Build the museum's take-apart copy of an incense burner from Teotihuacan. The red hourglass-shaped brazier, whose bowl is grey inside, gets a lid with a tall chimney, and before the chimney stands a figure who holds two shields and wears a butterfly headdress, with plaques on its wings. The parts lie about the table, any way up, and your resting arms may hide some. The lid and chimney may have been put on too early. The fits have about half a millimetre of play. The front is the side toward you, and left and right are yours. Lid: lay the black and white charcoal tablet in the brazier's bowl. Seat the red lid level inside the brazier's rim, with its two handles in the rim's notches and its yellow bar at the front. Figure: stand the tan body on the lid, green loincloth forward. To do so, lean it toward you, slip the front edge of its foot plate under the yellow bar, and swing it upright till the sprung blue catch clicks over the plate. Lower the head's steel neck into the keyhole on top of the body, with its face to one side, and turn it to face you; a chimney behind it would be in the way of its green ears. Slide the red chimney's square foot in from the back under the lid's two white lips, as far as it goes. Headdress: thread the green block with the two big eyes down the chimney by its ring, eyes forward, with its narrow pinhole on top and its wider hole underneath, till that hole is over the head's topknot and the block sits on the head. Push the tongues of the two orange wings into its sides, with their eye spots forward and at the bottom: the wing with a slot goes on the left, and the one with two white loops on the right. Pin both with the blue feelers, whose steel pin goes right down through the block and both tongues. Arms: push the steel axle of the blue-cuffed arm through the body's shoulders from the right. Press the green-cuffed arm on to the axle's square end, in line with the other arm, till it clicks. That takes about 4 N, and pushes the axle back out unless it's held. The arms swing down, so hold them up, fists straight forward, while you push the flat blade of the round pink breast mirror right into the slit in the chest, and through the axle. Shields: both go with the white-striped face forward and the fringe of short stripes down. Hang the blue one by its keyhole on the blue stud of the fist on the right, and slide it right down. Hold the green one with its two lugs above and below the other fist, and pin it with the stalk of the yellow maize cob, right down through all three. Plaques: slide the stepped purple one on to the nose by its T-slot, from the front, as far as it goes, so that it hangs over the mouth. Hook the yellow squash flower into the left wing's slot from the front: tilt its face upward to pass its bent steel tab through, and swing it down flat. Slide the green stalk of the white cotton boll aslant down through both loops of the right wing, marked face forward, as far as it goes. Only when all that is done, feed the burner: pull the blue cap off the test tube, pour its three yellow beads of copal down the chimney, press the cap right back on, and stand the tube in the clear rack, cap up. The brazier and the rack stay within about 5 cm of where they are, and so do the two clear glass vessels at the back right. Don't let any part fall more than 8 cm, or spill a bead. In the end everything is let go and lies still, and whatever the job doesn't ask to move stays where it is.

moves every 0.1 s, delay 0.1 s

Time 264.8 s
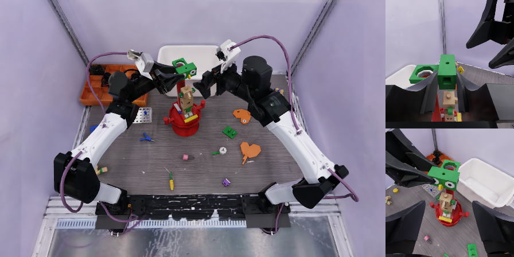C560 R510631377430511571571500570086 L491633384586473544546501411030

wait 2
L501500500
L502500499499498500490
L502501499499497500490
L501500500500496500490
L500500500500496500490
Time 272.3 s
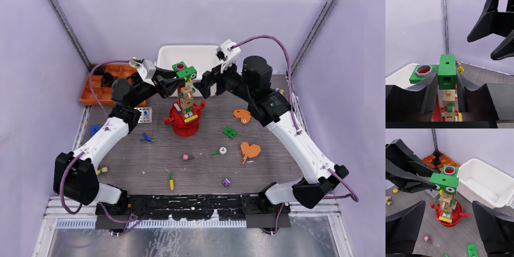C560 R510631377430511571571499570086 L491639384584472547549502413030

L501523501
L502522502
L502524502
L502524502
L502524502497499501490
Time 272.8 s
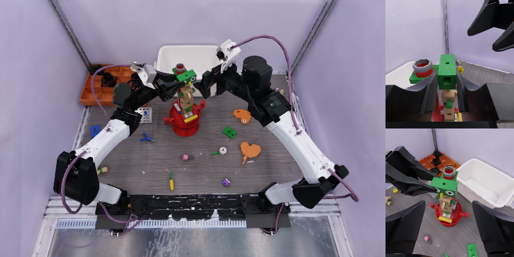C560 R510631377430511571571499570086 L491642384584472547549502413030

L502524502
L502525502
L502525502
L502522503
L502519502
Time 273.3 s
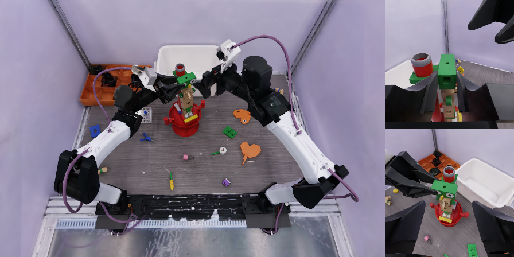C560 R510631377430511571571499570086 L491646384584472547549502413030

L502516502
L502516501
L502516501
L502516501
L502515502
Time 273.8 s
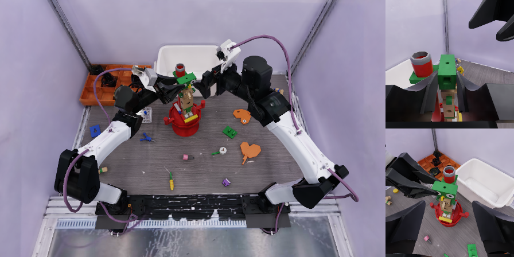C560 R510631377430511571571499570086 L491647384584472548550501413030

L502511502
L501505500
hold
hold
hold
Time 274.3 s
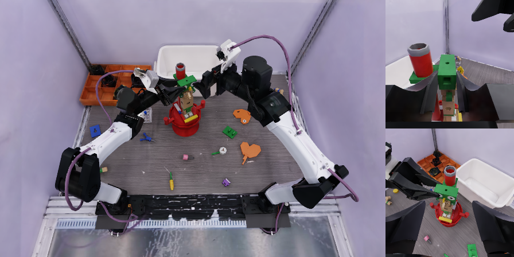C560 R510631377430511571571499570086 L491650384583474549550500414030

L498500499501501499490
L496500500
L495500499501503498490
L495499500501503498490
L496499500500503498490
L497499499500503499490
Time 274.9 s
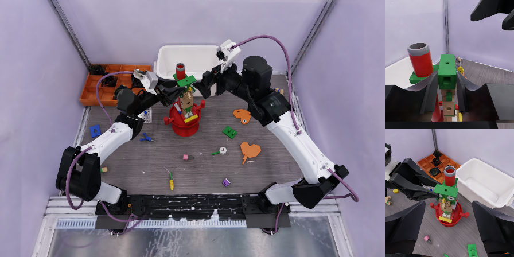C560 R510631377430511571571499570086 L491650384583472548550501413030

L497499499
L498499499
L498499499
hold
hold
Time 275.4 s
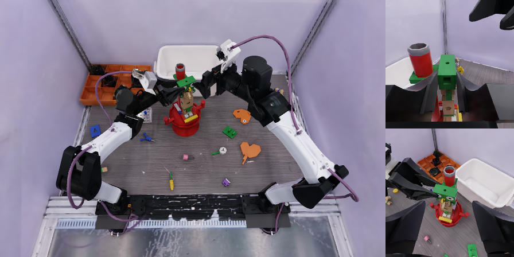C560 R510631377430511571571499570086 L490650384584471546548500412030

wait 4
L500501501
L500503501
L500505501
L500506501
L500508500
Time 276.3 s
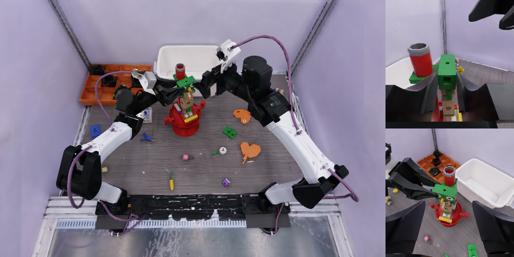C560 R510631377430511571571499570086 L490650384584471545547501412030

L500509501
L500510501
L500510501
L500509501
L500507500
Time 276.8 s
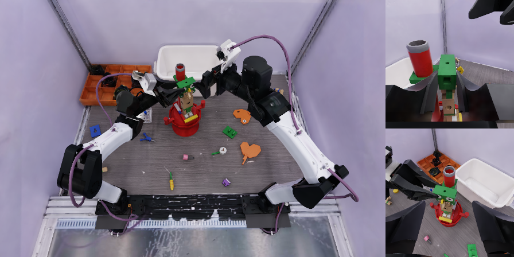C560 R510631377430511571571499570086 L490651384584470545547501412030

L500505501
L500505501
L500505501
L500504501
L500504500
L500504501
L500503501
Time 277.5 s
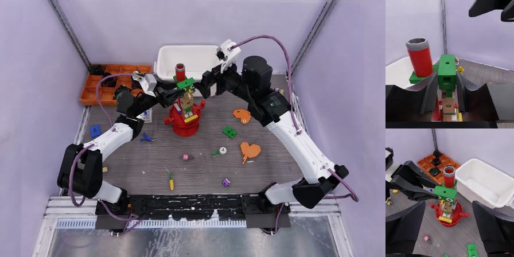C560 R510631377430511571571499570086 L490652384584470545547501412030

L500503501
L500503501
L500503500
L500503500
L500503500
L500503501
L500503500
L500502501
R505511505494503500469 L500502500
R511520510487507501469 L500501500
R525537520478515503477 L500501500500500500527
R536552530470522504500 L500501500500500500527
R545566540464530504500 L500501500500500500523
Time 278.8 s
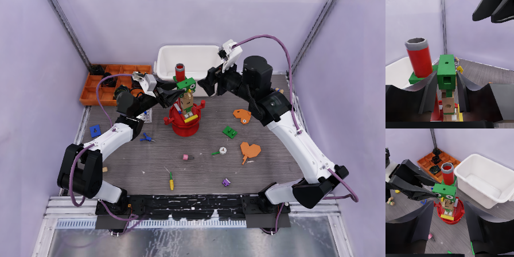C560 R515634379436516575577509564055 L490653384584471545547501412054

R546579544460534505500
R543586543458537505500 L496499496501501500500
R542585541459540506500 L492499491501502500500
R543581536462542506500 L484502486501503499500
R544576533465544505500 L478504481500503499500
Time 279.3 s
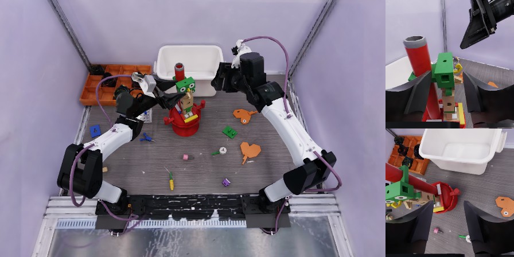C560 R529661394467550581593534517055 L488654383584471545547502412056

R548575527468546503500 L473516485488496496500
R551574524471548502500 L471518489479488492500
R556574517473550499500 L489522478469483491500
R559574513475551497500 L506530471460479490500
R563572508478552493500 L523536461459478495500
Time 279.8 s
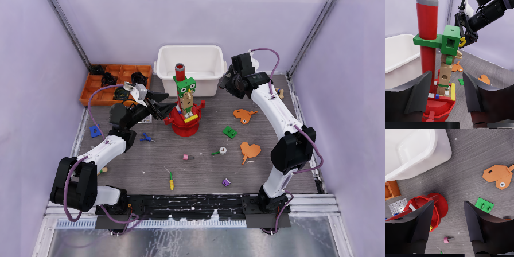C560 R542684403501573569586534462055 L481665377579480558554479418056

R566570504480552491500 L532543456459478501500
R570568498482551487500 L522546455464476510500
R572565494483550485500 L512548453468474516500
R565561497487539485500 L502531449479478518500
R556558503490529487500 L498510448489483515500
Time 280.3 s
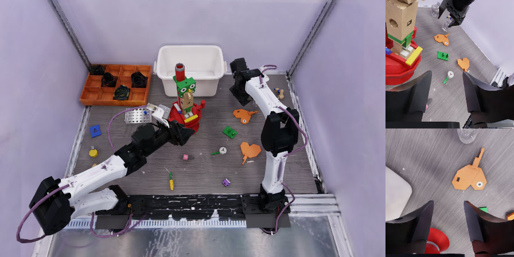C560 R562710407542583537549514414055 L498684349569521569570454445056

R545548496491518489500 L496487460498490508500
R538538491491512491500 L498475470502494501500
R527523490493508493500 L496475489503494497500
R521516488494505494500 L497476499503494495500
R516516486493504494500 L498476504502495494500
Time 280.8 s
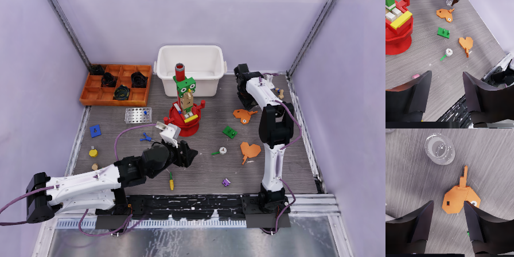C560 R571719409550582528537510407055 L498686335564531570576462448056

R515516486492503494500 L500475504502496493500
R515517485492503494500 L502474503502498493500
R515517485492503494500 L502473503503498493500
R513516485492503495500 L503475502503498493500
R510513487493502496500 L501483501502499495500
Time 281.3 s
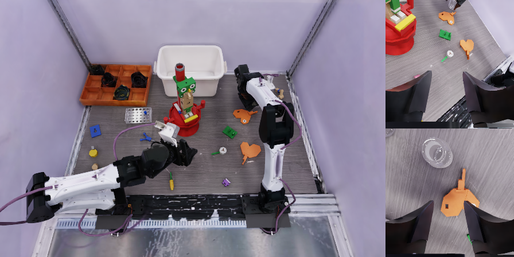C560 R573722408553581526535506407055 L498682336563528573577460450056

R506507491495501498500 L501492500
R502501495 L502497500
R500499498 L502498500
L502498500
R499498501 L502498500
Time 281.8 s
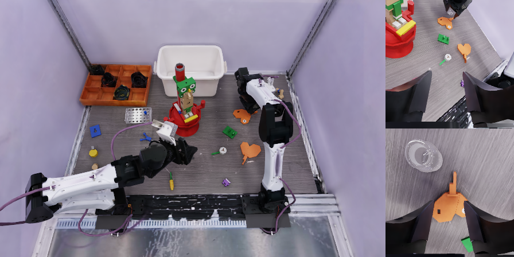C560 R575724406555581521534502406055 L498680336563527573576459450056

R499498501
R499498501
R499498502
R499498502
R499498501
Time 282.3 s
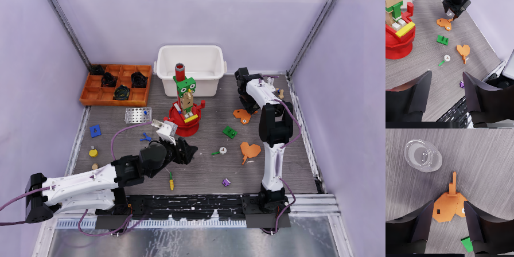C560 R575724406555581521534501406055 L498679337563526573576458450056

R499498501
R499498501
R505505501500500499483
R511511501500500498483
R515517501500500498488
R516520501
R514517503
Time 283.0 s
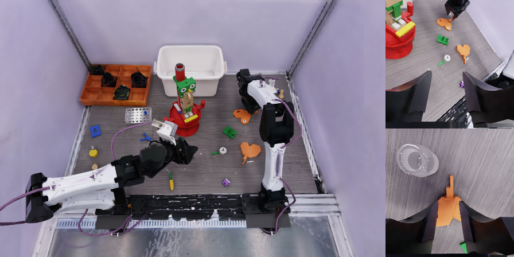C560 R578727404556581519532500405038 L498679337563526573576458450056

R508511505501498498500
R506510506501498498500
R505510506501498498500
R506513504500498498500
R506514502499498498500
